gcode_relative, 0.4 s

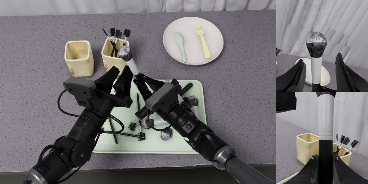R 403 1 186, 74 67 -3, 67 -73 11, 17. L 380 50 262, 89 -45 4, -41 -80 44, 45. Camera 8 -2 857, 47 1 -88, 1 -100 -1

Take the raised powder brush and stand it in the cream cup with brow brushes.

T1 G91 G1 X0.1 Y-0.2 Z-0.8 A-0.1 B-0.1 C0.2 S0.0
T2 G91 G1 X-0.1 Y-0.1 Z-0.2 A0.0 B0.0 C0.0 S45.7
